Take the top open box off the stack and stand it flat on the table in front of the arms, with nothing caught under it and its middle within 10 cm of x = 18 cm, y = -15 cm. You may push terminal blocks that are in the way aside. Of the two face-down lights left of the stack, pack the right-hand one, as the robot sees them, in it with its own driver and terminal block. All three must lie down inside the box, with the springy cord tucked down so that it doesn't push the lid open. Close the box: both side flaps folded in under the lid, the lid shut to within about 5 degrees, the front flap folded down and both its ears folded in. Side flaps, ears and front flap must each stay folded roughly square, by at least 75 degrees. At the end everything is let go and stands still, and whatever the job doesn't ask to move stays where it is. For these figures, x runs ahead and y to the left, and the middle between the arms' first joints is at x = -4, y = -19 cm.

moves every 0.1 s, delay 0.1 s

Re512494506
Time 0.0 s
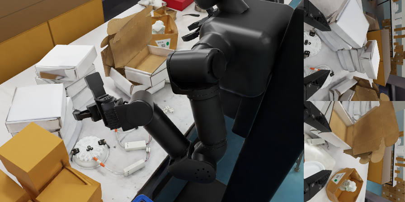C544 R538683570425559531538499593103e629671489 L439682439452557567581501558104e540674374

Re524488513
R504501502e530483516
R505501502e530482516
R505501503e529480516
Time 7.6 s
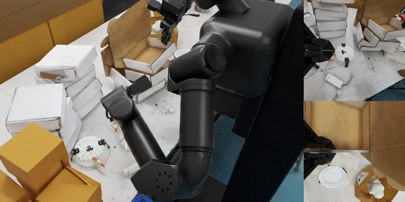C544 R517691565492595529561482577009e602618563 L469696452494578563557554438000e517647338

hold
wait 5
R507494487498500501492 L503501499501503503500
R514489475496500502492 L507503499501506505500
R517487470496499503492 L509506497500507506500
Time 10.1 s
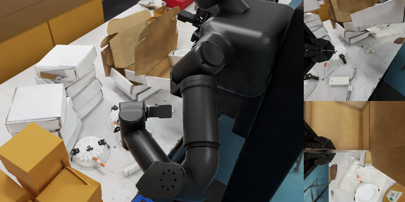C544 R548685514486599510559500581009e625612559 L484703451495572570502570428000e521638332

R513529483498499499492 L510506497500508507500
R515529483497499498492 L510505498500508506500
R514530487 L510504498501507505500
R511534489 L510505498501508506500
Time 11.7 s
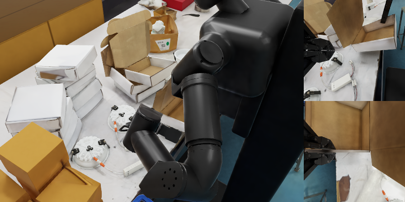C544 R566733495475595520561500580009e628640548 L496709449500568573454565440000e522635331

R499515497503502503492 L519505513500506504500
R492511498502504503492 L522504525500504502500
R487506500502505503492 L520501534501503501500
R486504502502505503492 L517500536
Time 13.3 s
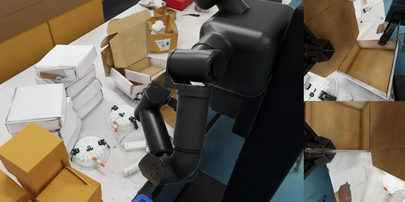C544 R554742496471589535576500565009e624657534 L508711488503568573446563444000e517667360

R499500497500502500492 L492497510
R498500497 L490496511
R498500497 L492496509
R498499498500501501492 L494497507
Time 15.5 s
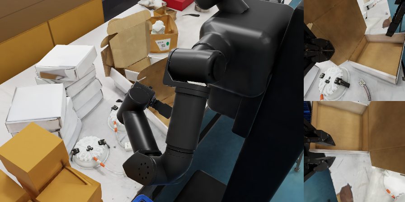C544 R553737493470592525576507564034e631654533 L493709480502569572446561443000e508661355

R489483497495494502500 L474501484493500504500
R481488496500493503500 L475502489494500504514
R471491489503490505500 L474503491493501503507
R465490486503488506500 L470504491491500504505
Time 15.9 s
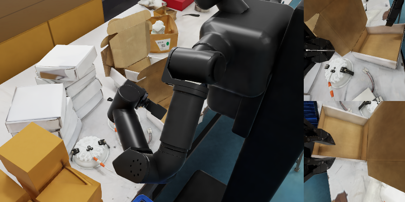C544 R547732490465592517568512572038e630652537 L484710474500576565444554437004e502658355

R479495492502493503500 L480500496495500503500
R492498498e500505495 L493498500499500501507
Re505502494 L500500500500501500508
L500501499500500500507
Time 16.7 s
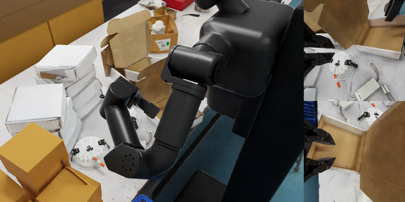C544 R540730487460590516561513578038e627655535 L478710473498579561442549434012e496656357

R485498497499495501516 L490503500497501501534
R471495494499491501516 L480506500493501502534
R468493498500491502513 L477504502494500503526
R468495493501491504505 L476504506494500503510
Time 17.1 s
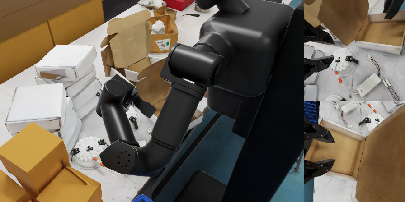C544 R534729485458590511554515583051e623657536 L473712472497583556441544432040e493656360

R467498488502489504500 L476507506493501503500
R473498487501490504500 L478505508495501503500
R475500485502491504500e485512491 L478505509495500502500
R475503479503489505500e484515486 L477508509493500502500
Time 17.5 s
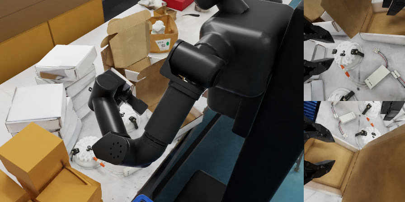C544 R522728480452587506541516590054e614660536 L464715473494588548439535428045e486657368

R477503479502491505500 L479506509494500503500
R479504480504491505500 L482505512495500503500
R478506475505489505500 L483508512494501503500
R480506475504490505500 L485507512494501502500
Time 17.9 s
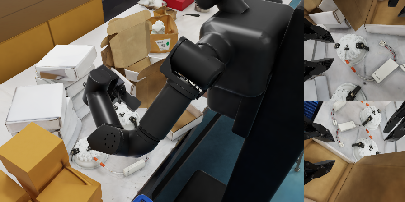C544 R513729471445583503527514595054e608665531 L456719475491592539438525425046e482657377

R479506476504490505500 L487507515494500502500
R479507474504489505500 L489509518494500502500
R479506475504490505500e484509484 L493509518494501502500
R480507475505490505500e484509483 L496509520494501503500
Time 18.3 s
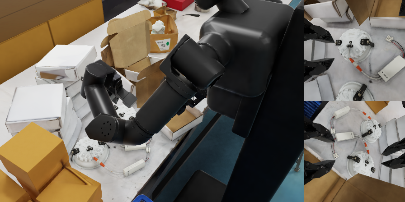C544 R504731461438578499512510599054e599668526 L451723480488595530438516424046e478658388

R480507474504490505500 L498510522494501503500
R482507476504490505500 L501509522494501502500
R489505488503494503500 L500504515496501501500
R492504490502496501500 L502503513497501501500
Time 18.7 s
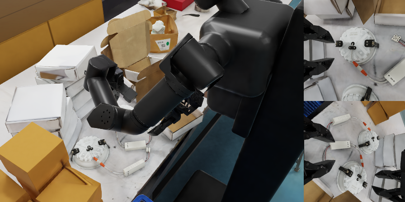C544 R496733451433574495498505600054e592671521 L450727487485596522437508423046e477658400

R490504490502495502500 L501505511497500501500
R490503489502495502500 L503505512498500501500
R493504492502496501500 L501504510498500501500
R494502493502497501500 L502503508498501501500
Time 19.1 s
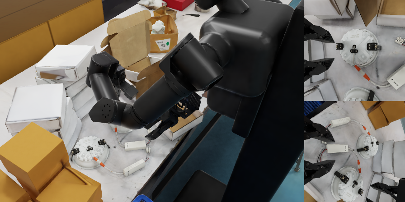C544 R493734447431572492492503600054e589671519 L450729490483597518437504423046e478658406

R495502495501498501500 L502502507
R496502496501498501500 L502502506498500500500
R496502497 L501502505
R496502496501498501500 L501501506499500501500
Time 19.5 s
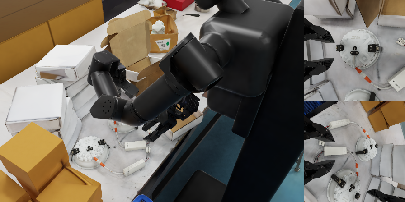C544 R491735445430571491489501599054e586672518 L451731492483597516437502423046e478657409

R497502496 L501502505
R497502498501498501500 L502502504
R498501499 L502501503
Re502502497 L501500502
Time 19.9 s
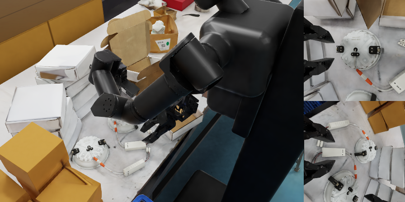C544 R489735444430570490486500599054e585672517 L451731494482597515437500423046e478657411

hold
hold
hold
hold
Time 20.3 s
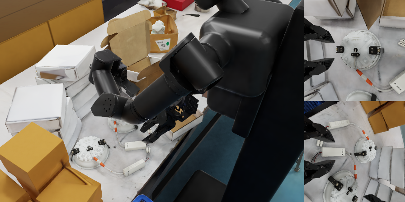C544 R489735444430570490486500599054e585672516 L451731494482597515437500423046e478657411

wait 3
R496514500500500499496 L499509502499501500500
R492529501500500499495 L498517504
R494525502 L499513503
R497522501501500500495 L498515504500500500491
R496521499 L496521504500500500491
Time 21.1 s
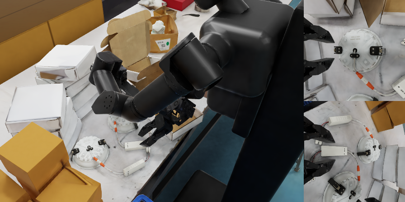C544 R486743444430571490486500599049e584673514 L450737495482597515436500423045e478657414

R499517500500500499460 L499516502499500500460
R501508499500500499460 L500506501500500500461
R500502499500500500462 L500501501500500500471
R500503500500500500466 L500501500500500500477
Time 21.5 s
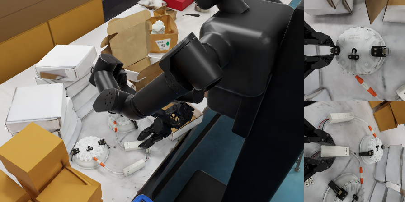C544 R486748444430571490486500599034e584673512 L449741496482597515436500423024e479657416

R499489499500500500466 L493496497500500500477
R497475498500500500466 L486491494500500500477
R492461498 L484482494
R490457499e498499502 L487477496
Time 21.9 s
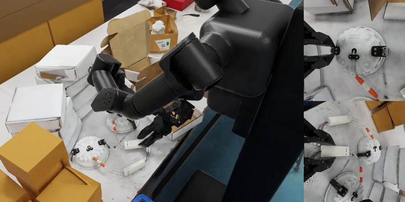C544 R486742443430571490486500599035e583673513 L447740495482597514435499424024e477655415

R490455499e497499499 L492473499
R490455497 L494472500
R490454496 L496471501
R489453497 L496471501
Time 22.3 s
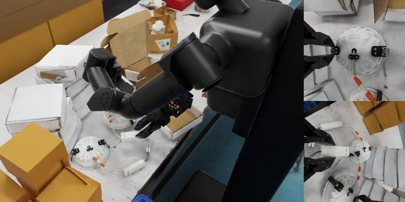C544 R483726442431571490486500599035e581672514 L445730494482597514436499423024e475654414

R492470499 L496482501e494494497
R494488500 L497492501e495495498
L498498499
hold
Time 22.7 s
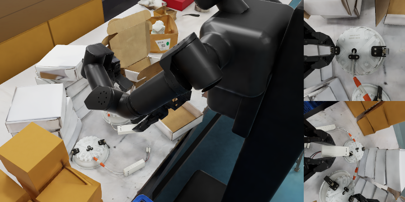C544 R481716442430570490486500599035e578671513 L444725494482597515436500423024e474652413

L499498500
L499498500
hold
hold
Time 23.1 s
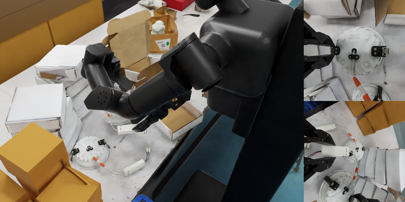C544 R481716442430570490486500599035e578671513 L444724494482597515436500423024e474652413

hold
hold
hold
hold
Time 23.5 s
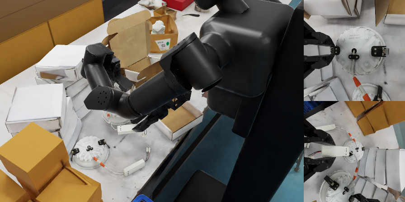C544 R481716442430570490486500599035e578671513 L444724494482597515436500423024e474652413

hold
hold
hold
hold
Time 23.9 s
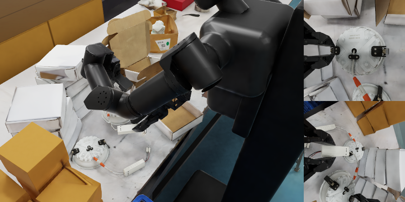C544 R480716442430570490486500599035e578671513 L444724494482597515436500423024e474652413

hold
hold
hold
hold
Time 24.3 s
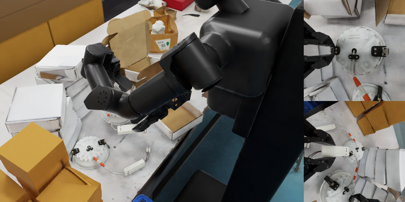C544 R480716442430570490486500599035e578671513 L444724494482597515436500423024e473652412

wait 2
R501490491500494501490 L505498489500507500490
R502481483499489502490 L510495478500515500490
R507477481499486504490 L518496471499518500490
R513480484499485504490 L525498473499518500490
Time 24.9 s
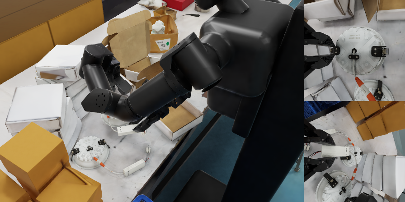C544 R481712437430569482476501597035e576670515 L447722489484597518426500433024e472652408

R511489492500490502490 L519501483500512500490
R513493497500492502490 L521502486500511500490e496496483
R519494495499489502490 L529501486500513500490e495494482
R524495497499488503490 L535501486499515500490
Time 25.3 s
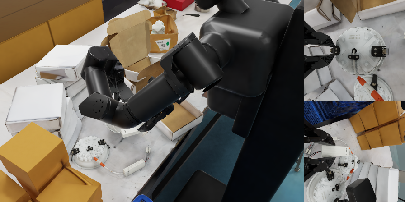C544 R487707433432567470461501592035e576667521 L456721483488597521415500448024e471651400

R524494499499489504490 L535502487499515500490
R520497499499492502490 L529503490499512499490
R520497502500493502490 L530503492500511499490e497495492
R523496504500491503490 L535502494500513500490e495494494
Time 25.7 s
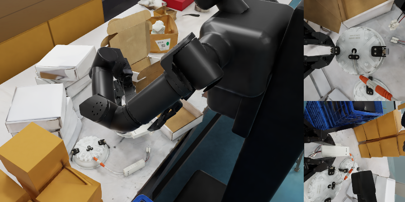C544 R495706433434564460449501586035e581664530 L468721479492597522406500465024e471651395

R521497504500493502490 L527501495499511501490
R520497508500495502490 L527501499499511500490
R524495510499494502490 L533501502500514500490
R521497511499495501490 L531501504501512500490e496495508
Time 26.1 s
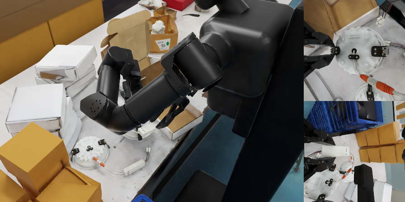C544 R504705435436561454441500581035e587660537 L480721478495597523402500480024e470649395

R521497514500496502490 L531501507500512500490e494493512
R523496518500496502490e532485518 L530500508499513501490
R523498516500497501490e530486515 L529499511500512500490
R522497518500498502490 L532500512500512499490
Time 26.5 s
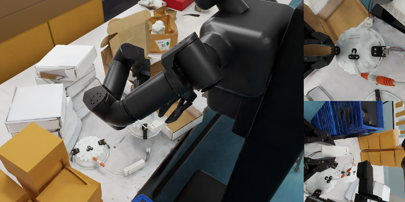C544 R512704442437560450436498577035e596653545 L492721480499597523400500497024e469648400

R525496520500498502490 L533500514500513500490e497494525
R522498520500498501490 L531500513500511500490e495490524
R522498520500498502490 L527499514501511501490
R524497523500499503490 L530500516501511501490
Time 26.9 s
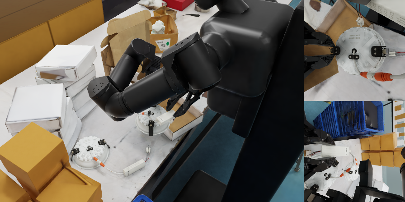C544 R520702449437558448434496575035e608645551 L504721485503597524401500512024e469647409

R523499520 L529501514500510500490
R523499521500500502490 L528501515500509500490e502490529
R525498524500500504490e541470500 L529501517500509500490e502487533
R525502522500500502490 L524499516500508501490
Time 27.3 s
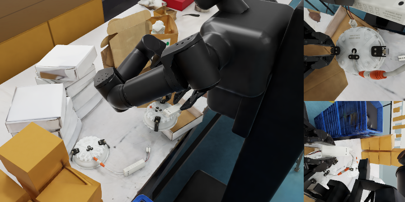C544 R528701458434554448434492575035e622634553 L516721491507597523403501525024e471646419

R524503523501501502490 L524499518500507501490
R524501525501501504490 L528501519500507500490
R524503523500501503490 L526501517500506500490e509489530
R524505523501501503490 L526502517500506500490e509487530
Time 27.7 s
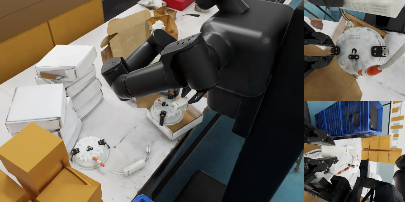C544 R537701468431551449435488575035e634623553 L526721498509597523406501534024e475644431

R525505525502501504490 L524503519500507502490
R520506520501501503490 L519503515500505501490
R511513511502502502490 L512510507500503500490
R504518505503503503490 L503518504
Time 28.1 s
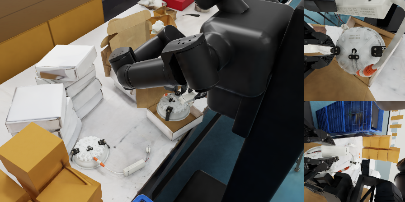C544 R544703477427548451438483576035e639617551 L534722504510597523408500540024e479642440

R501522500503502503490 L502524500e503502503
R500522498503502502490 L501524498e502501501
R499519497503501502490 L496521497
R500516496502501502490 L496516498
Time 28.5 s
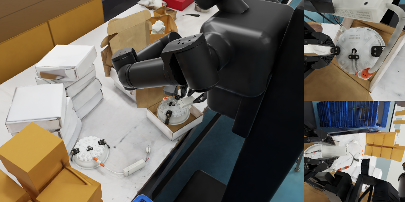C544 R544711478423547456441477578035e637622551 L534730505510597523409500541024e480643440

R499512497502501501490 L498514497
R500510496502500501490 L498512497
R500507497 L499511497
R501507498 L499509498
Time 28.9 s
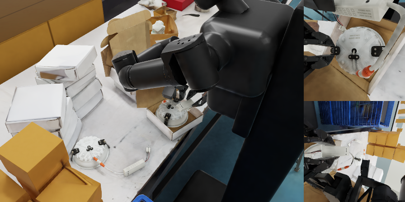C544 R543716477422547459443473578035e635627551 L533735505510597523409500541024e480644440

R500505498501500501490e502506496 L499508498
R500505498e502507496 L500508498
R500506498501501501490 L500508498
R499505499 L500508498
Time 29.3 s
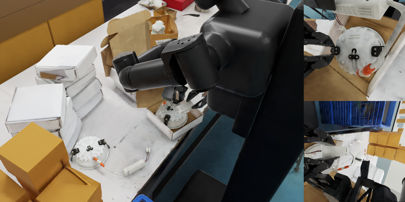C544 R543718477421546460444472578035e635629550 L532737505510597523409500541024e481644440

R500502498 L500505498
L500503498
L500502498
L501502498
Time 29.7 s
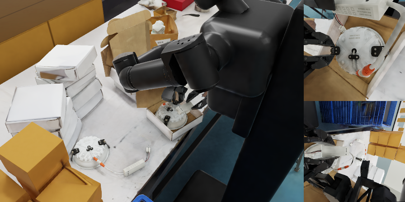C544 R543719477421546460444471578035e634630550 L532738505510597523409500541024e481645439

L500502499
L500502499
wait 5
R497509501 L500503501
R493517501500502500490 L499507502
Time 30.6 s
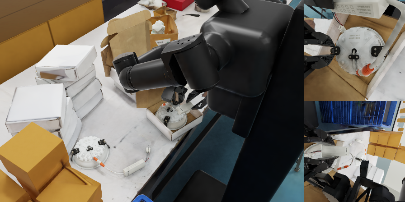C544 R543719477421546460444471577035e634631549 L532739505510597522409500541024e481645439

R492519500500502495490 L499505501500500500514
R494516496501501491490 L500502500500500500513
R493512495503500488490 L500498500500500500511
R493510494503499485490 L500495499500500500505
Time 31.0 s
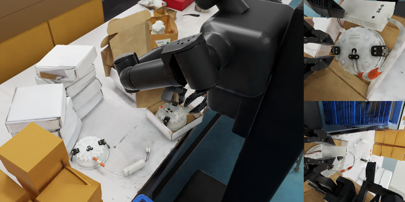C544 R541727476425554463443475578035e631635549 L532740505510597522409500541033e481645440

R493506495502498485490 L500481500
R494504496502498487490 L499468501
R495504497502499489490 L498463503
R498504496502498489490 L487475492502503499490
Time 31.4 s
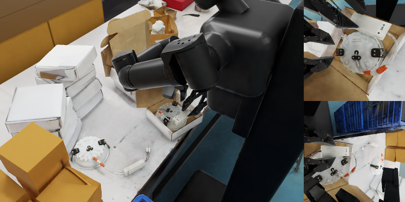C544 R540731475439570464437485576035e627636550 L533732504510597522409500541036e479643439

R500505496502498489490 L476487482504506498490
R499504496501498490490 L470494475504505498492
R500504497501498490490 L470496476503505497487
R500505499502498490490 L468498477503506497489
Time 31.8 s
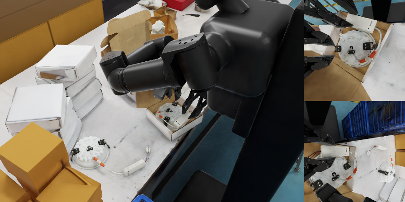C544 R541734473452580464433494574035e622640551 L526727498516595525412502548026e471639429

R499504498502499490490 L468499478503505499492
R498502498501499493490e489512496 L476500482502503500500
R497503498501499495490e492511495 L481500486502502499491
R500506499501501494490 L484500488502503498491
